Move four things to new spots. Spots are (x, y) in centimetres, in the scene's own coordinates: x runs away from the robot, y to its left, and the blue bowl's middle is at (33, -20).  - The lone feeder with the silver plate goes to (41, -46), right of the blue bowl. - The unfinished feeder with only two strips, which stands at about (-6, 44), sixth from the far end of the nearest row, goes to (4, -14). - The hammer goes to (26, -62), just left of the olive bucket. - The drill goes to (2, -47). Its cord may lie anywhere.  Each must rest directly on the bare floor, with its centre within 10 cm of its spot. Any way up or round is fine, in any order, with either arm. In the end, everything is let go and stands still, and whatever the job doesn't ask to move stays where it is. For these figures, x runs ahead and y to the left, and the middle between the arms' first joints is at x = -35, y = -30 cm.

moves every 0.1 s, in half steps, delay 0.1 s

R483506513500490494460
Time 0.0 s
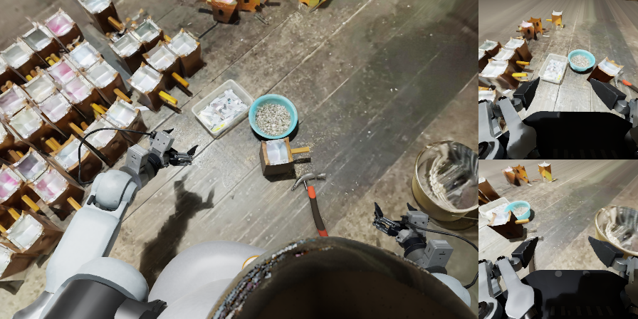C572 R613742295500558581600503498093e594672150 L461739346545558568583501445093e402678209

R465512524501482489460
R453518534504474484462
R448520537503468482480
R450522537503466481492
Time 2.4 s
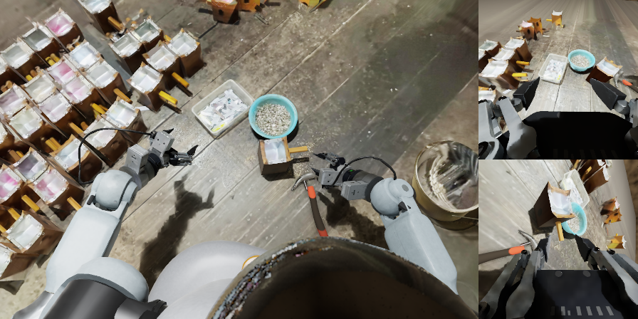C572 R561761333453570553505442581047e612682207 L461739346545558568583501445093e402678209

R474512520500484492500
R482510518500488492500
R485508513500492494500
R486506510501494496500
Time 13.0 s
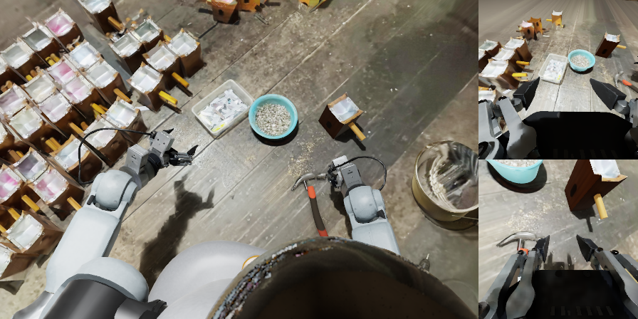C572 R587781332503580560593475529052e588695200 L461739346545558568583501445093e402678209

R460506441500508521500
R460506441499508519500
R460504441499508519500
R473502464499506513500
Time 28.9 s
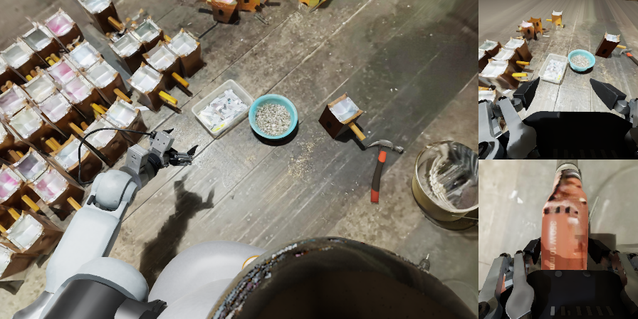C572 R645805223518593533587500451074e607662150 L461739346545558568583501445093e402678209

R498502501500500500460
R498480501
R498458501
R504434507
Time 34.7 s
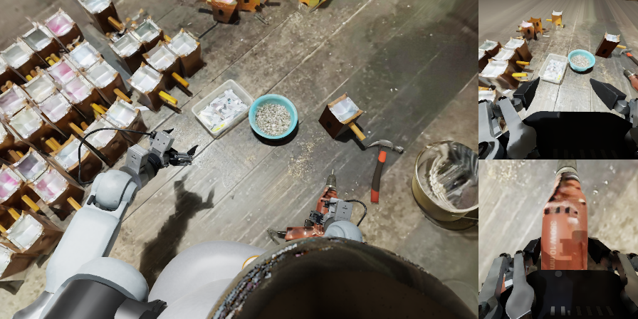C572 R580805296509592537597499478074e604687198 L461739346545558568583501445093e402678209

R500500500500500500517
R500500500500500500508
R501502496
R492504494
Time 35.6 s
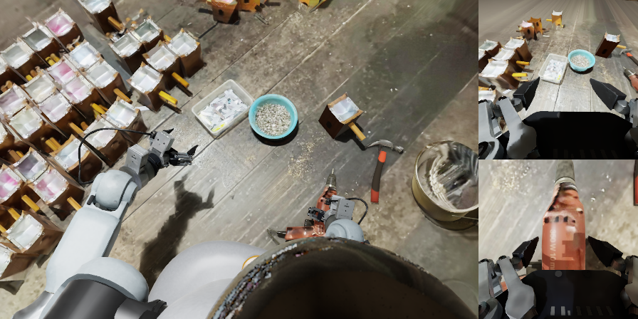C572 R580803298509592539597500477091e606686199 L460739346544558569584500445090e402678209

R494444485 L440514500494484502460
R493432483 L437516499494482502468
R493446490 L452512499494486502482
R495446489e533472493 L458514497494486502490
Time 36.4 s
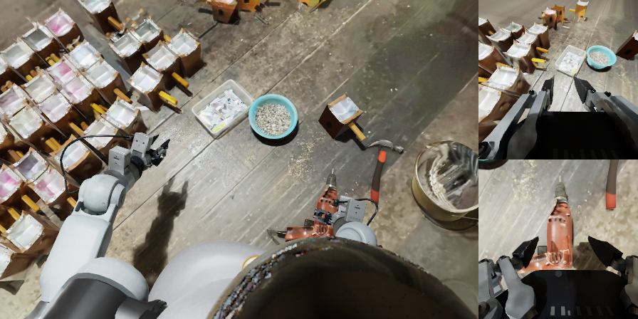C572 R581781293509592538597500477091e617677192 L441743346528563572594499465038e404677204

R506454486e532466497 L456514498494484502500
R507458488e534462501 L454512498494484502500
R514454484 L438514501492476502500e500498500
R517454487 L426514502492472502500e499500502
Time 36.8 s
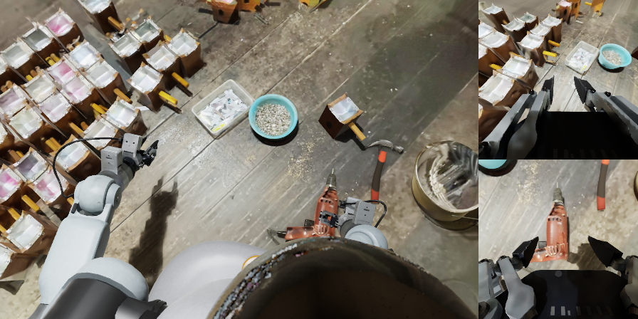C572 R583771290509592538597500477091e623670190 L430746346517567572598499478038e406678203

R515460487 L429516499492474502500
R511472487e525466499 L427518500490472503500
R509480489e524468506 L428514502490470503500
R505490495 L428512504492470502500e495504518
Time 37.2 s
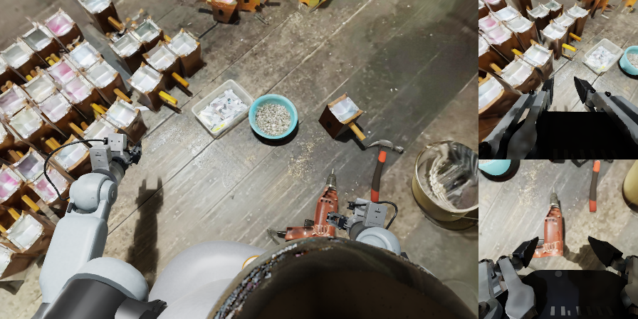C572 R586763288509592539597501477091e627664189 L416749346502572570600500498038e407679204

R501498496 L430514501492470500500e483498521
R497502497 L429516499490472503500
R499502496 L431518499490472503500
Re510490512 L428514502492470502500e500512529
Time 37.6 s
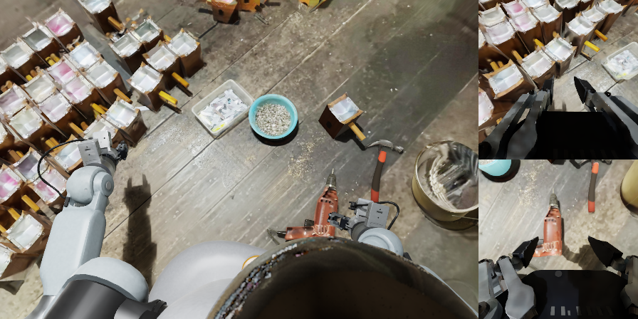C572 R586762287509592539597500477091e629661189 L401752346486576564598502519038e408681208

Re510488514 L428516502490470503500e489504534
L428514502490472503500
L434518500490474501500
L427516500492472502500e491504540
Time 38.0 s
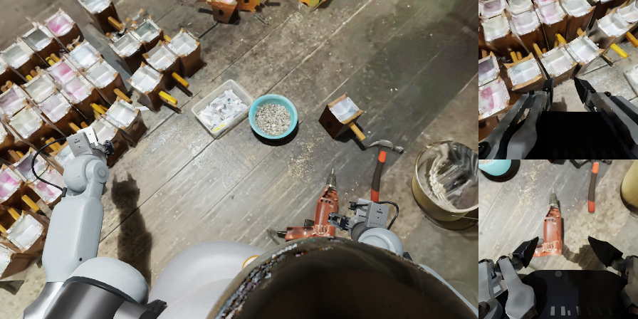C572 R586762287509592538597500477091e630660191 L387755346473579554592505538038e408684214

L425516500490472503500
L430518501490474503500
Re508490512 L430516501492474502500e486498546
Re510488512 L427516500492476502500e477490544
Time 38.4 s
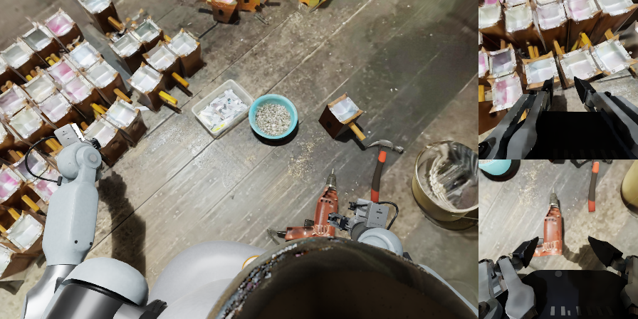C572 R586762287509592538597500477091e630660191 L373758346462582543583509555038e408686223

L427516500492478502500
L458512497496486501500
L462510498496488501500e472482527
L456510500496486501500e463474531
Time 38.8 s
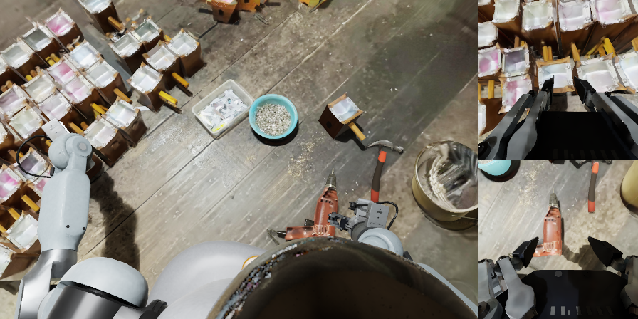C572 R586762287509592538597500477091e631659192 L362761345457583535575512565038e405685230

L448506500495486504500
L464510498494490502500
L472510497496492499500e472476520
Re507492509 L477506498498494501500e463468517
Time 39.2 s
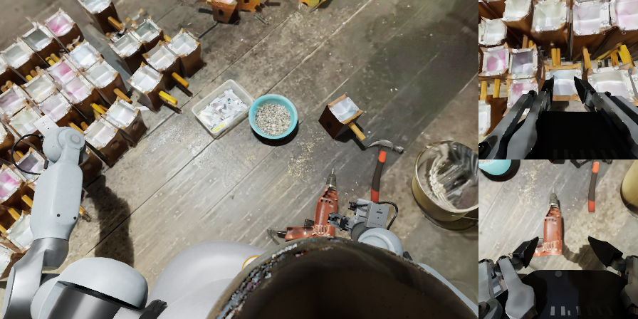C572 R586762287509592538597500477091e631659192 L354762346453584529569514571038e401682235

Re507492510 L476504496497496503500
L486510494
L485506498e474474511
L485502500500498500500e466466512
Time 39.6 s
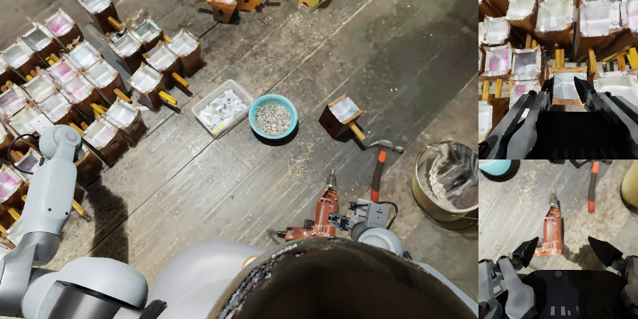C572 R586762287509592538597500477091e632658193 L351763345453584526567515572038e396677238

L480502495
L488506493
L493504496
Le488488503
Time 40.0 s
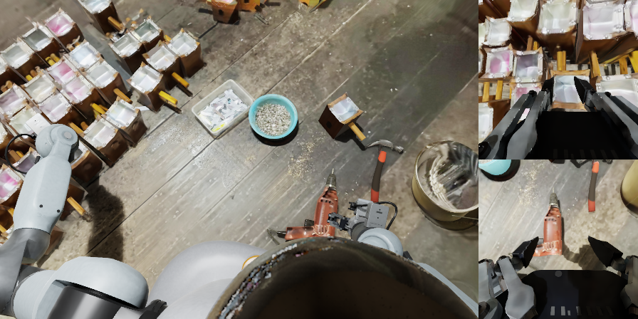C572 R586762287509592538597500477091e632658193 L348763345452584526567516573038e392673239

Le488488503
L497500497
L499504496
hold
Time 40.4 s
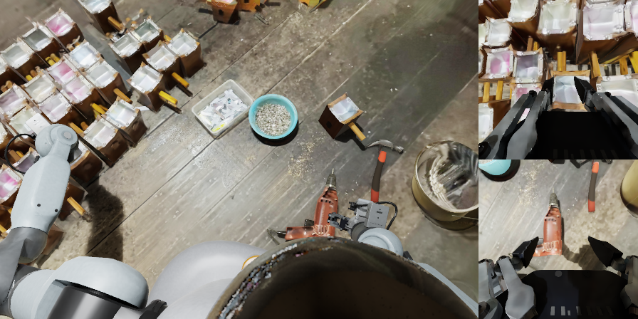C572 R586762287509592538597500477091e632658193 L348763345452584526567516573038e391672240

hold
hold
hold
hold
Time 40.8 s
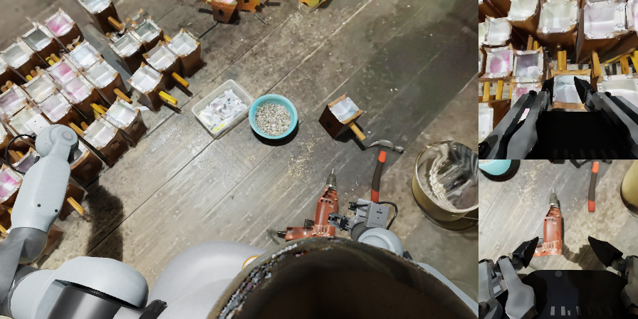C572 R586762287509592538597500477091e632658193 L348763345452584526567516573038e391672240

hold
L483496515
L464494529
L449490541
L444492543e485470558
L442510537e488472561
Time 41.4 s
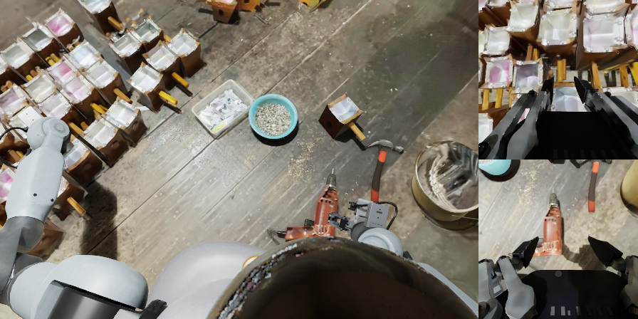C572 R586762287509592538597500477091e632658193 L341762352453584526567515572038e390670246

L438522532
L458552512
L471566500
L483578492
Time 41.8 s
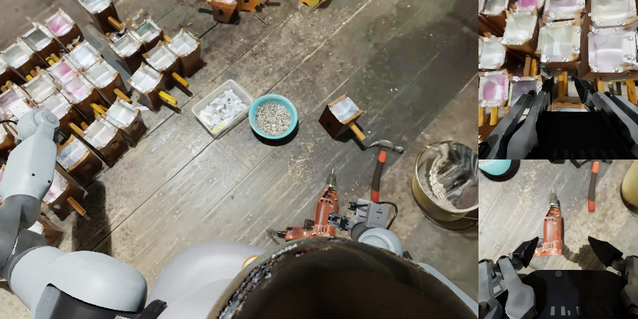C572 R586762287509592538597500477091e632658193 L332768358452584527567515572038e391668258

L483574492
L483564492
L485560492
L487546491
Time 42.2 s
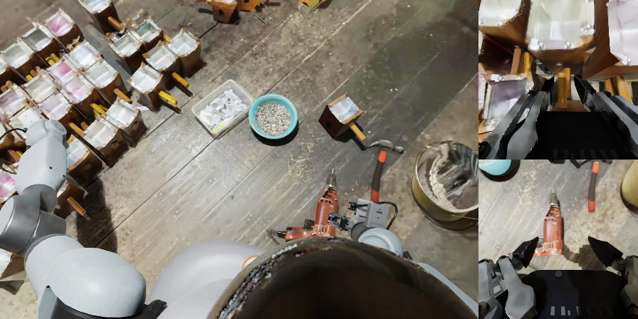C572 R586762287509592538597500477091e632658193 L329782358452584527568515572038e398671267

L490538493
L492520494498500501462
L498508494498498501462
L499500498500500500471
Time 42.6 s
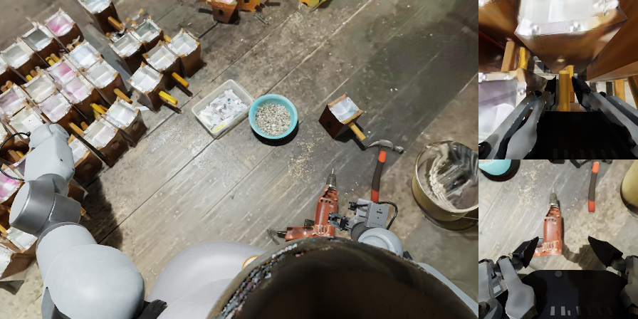C572 R586762287509592538597500477091e632658193 L328788357452584526567516572024e404672275

L500500500500500500482
L502500501500500500482
L502500501500500500482
L502480501
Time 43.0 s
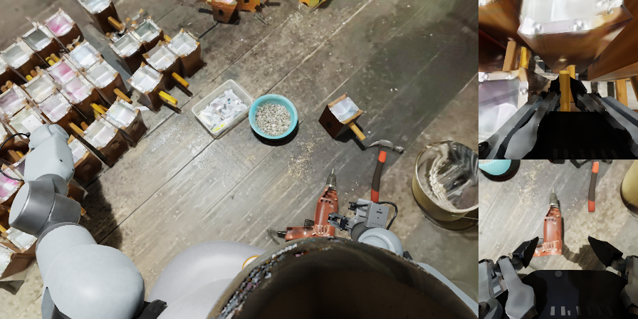C572 R586762287509592538597500477091e632658193 L327788356452584526567516572019e403672274

L502460501
L500436508
L504426515
L506452515
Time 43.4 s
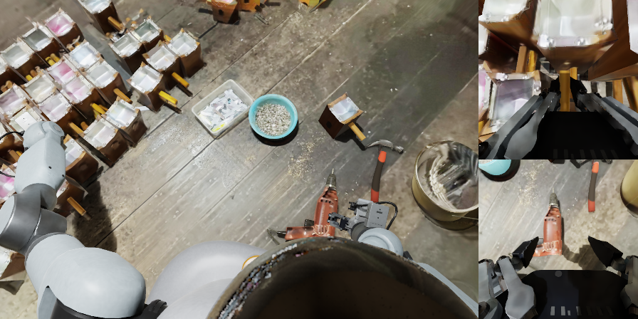C572 R586762287509592538597500477091e632658193 L327780355452584524566517573019e398671266

L506482513
L505500505
hold
hold
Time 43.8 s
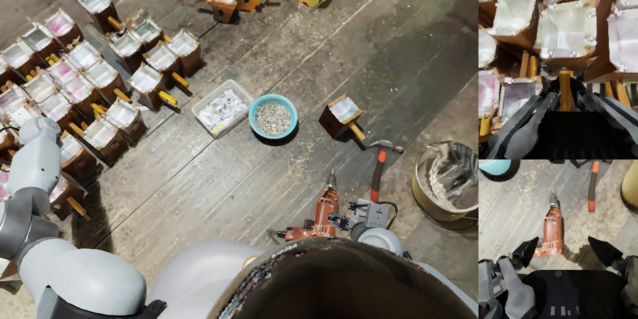C572 R586762287509592538597500477091e632658193 L327776357452584526567516573019e395670263

hold
L517500485
L531500469
L544498458
L554494462
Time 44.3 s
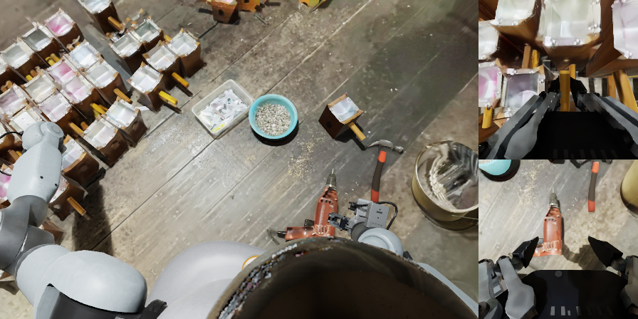C572 R586762287509592538597500477091e632658193 L331776351452584525566517573019e393670257

L559496460
L561498460
L559498458
L559496458
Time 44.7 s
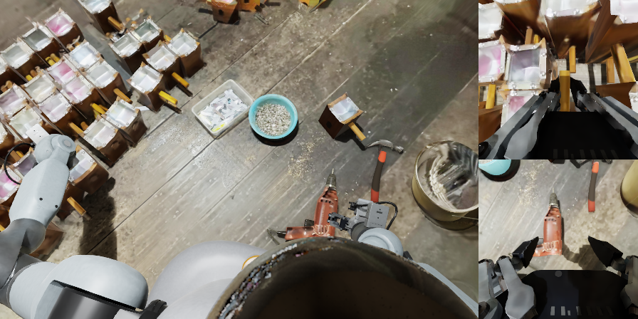C572 R586762287509592538597500477091e632658193 L341776342452584525567517573019e390670244

L562496462
L566498467
L570498476502504499490
L573498479502508499490
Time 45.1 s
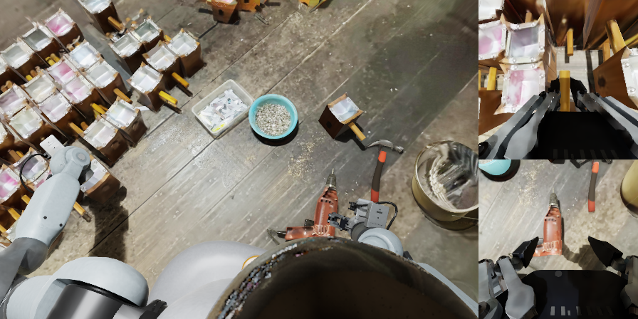C572 R586762287509592538597500477091e632658193 L353776334452584525567517572019e390671235

L575496487502512499490
L576498489500514500490
L576498495500514500490
L577498499502514499490
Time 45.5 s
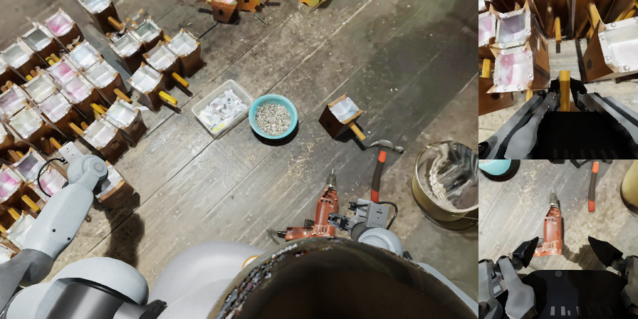C572 R586762287509592538597500477091e632658193 L367776331454584529573517567019e390671229

L576500504501514498490
L576500504499516498490
L575498508500516500490
L578498511500516500490
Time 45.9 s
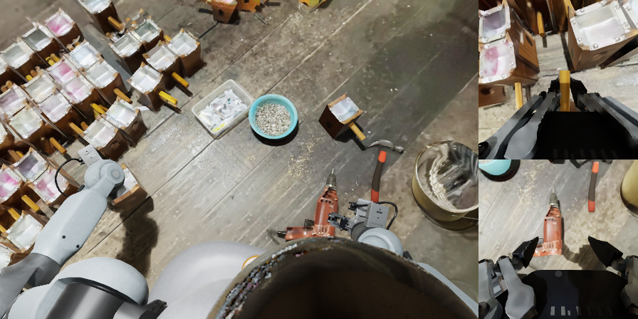C572 R586762287509592538597500477091e632658193 L381776332457584534579517559019e391672228

L579498513501518498490
L577498514501518498490
L574498512500518500490
L579498513500518500490
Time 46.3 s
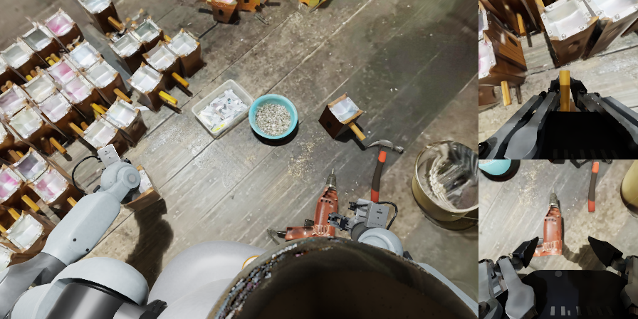C572 R586762287509592538597500477091e632658193 L396776334462584539586516549019e393674229

L577498514500518500490
L577498514499518498490
L576498512501518498490
L576498512502518499490e518518505
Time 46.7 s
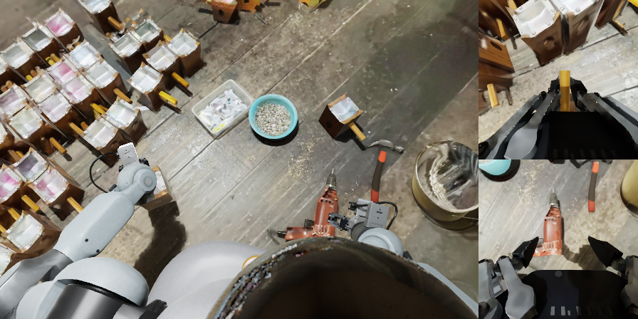C572 R586762287509592538597500477091e632658193 L410776336467584543591517538019e395676231

L578500511500518500490e519518507
L579498513499518498490
L575496514501518498490
L574498512501518498490
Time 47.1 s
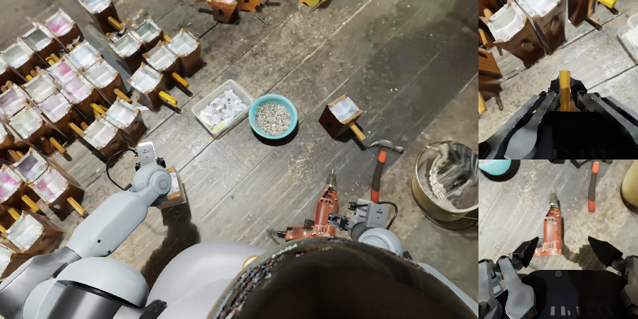C572 R586762287509592538597500477091e632658193 L424776339473584547595517526019e398679233

L577500509500518500490
L576498512500518500490
L579496513499518498490
L574496512501518498490e507504531
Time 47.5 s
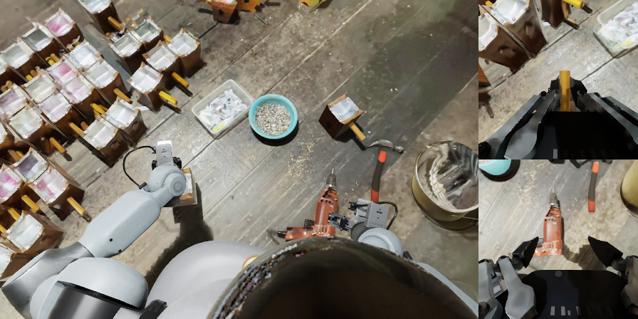C572 R586762287509592538597500477091e632658193 L439776341479584550598517513019e401682237

L577496514501518498490e508504535
L574498512500518500490
L573498515500518500490
L574500510500518500490
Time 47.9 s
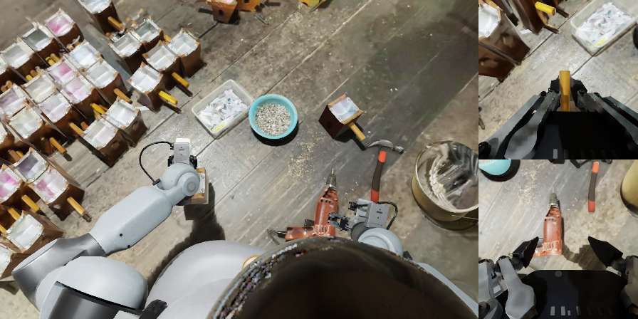C572 R586762287509592538597500477091e632658193 L454776344486584553599516501019e403683243

L571500509500516500490
L574500510500516500490e516504541
L574500510500516500490e515502548
L568498514502516499490
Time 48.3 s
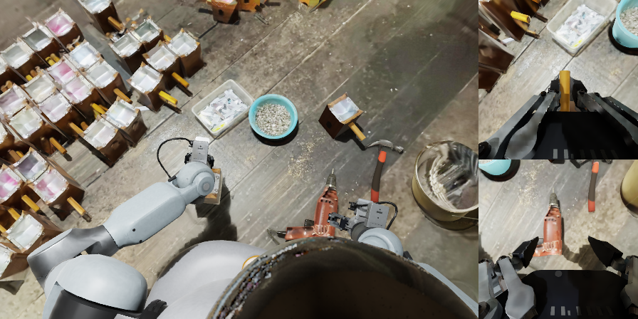C572 R586762287509592538597500477091e632658193 L469776345493584554598516489019e408685249

L570500512500514500490
L573502509500514500490
L572506513500514500490e529504544
L568514512500514500490e526500549
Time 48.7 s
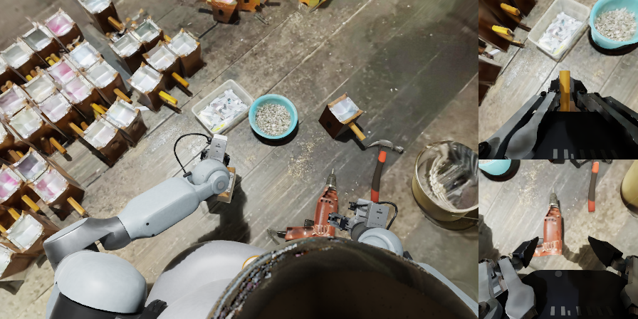C572 R586762287509592538597500477091e632658193 L483776347498584555596516478019e413687255

L538508510500508500490
L530518504500506500490
L530526504500506500490
L536526502e521498529
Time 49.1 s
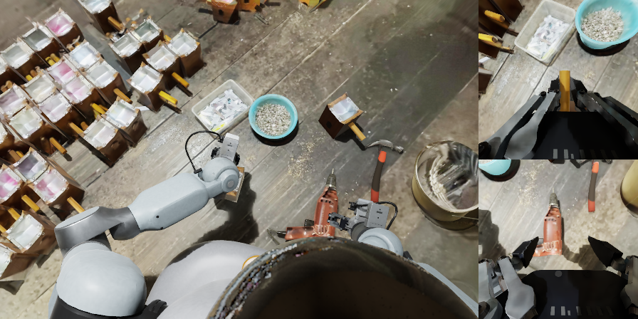C572 R586762287509592538597500477091e632658193 L491779349502584555595516472019e417687262

L518514505500502500490e506492529
L508512508
L504518505
L508520500
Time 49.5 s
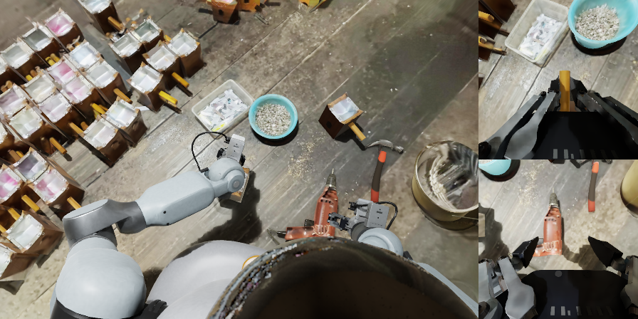C572 R586762287509592538597500477091e632658193 L495783350503584554594516470019e420687266

L508516500
L507512502e502494516
L507510502e503494518
L504510505
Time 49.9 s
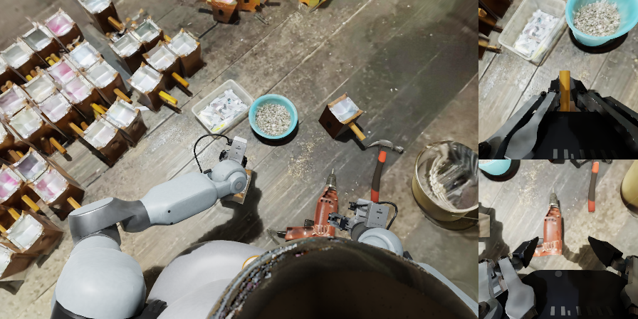C572 R586762287509592538597500477091e632658193 L497786349503584554594516470019e422688267

L501514504
L502510499500500500519
L501506498500500500519
L501504498500500500517
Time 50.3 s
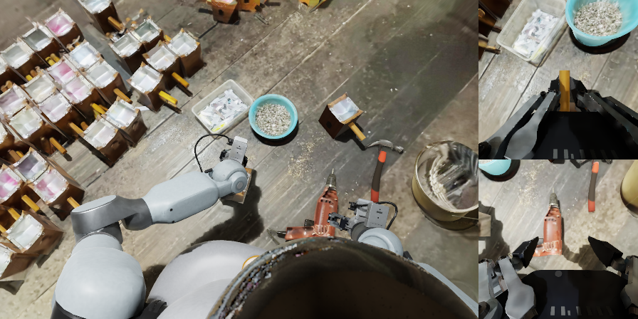C572 R586762287509592538597500477091e632658193 L497787350503584555594516470024e423688268

L501502498500500500508e498496507
Le498496507
hold
hold
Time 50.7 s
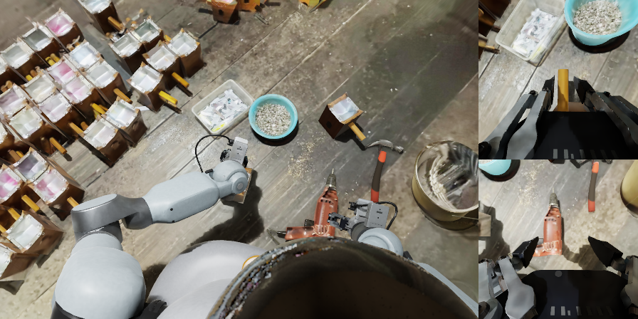C572 R586762287509592538597500477091e632658193 L498788350503584554594516470036e423687269

L500478500
L500456500
L504424501
L505404496
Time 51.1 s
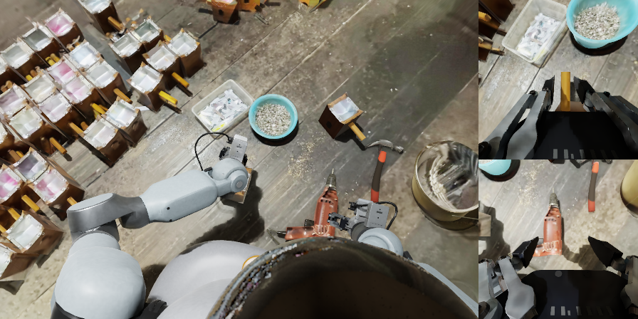C572 R586762287509592538597500477091e632658193 L497782350502584555594517471036e420686269

L510392499
L512392497e467468522
L510408497e471466529
L509424502
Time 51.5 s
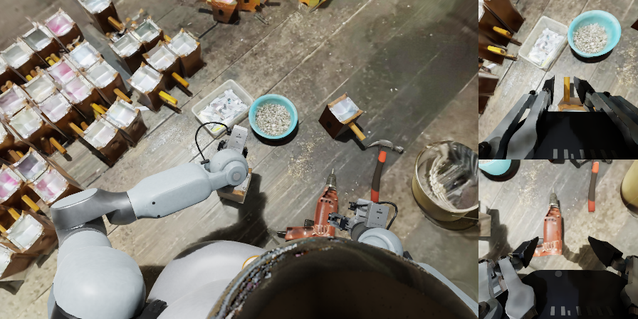C572 R586762287509592538597500477091e632658193 L496763350502584554594516471036e415682271

L509462495
L506486498e494490508
Le494492508
hold
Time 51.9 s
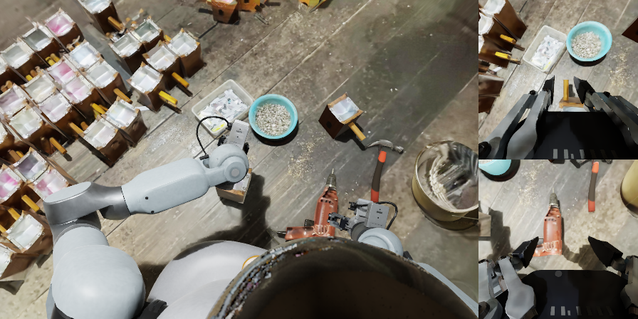C572 R586762287509592538597500477091e632658193 L497755350503584555594516471036e413679274

hold
hold
hold
hold
hold
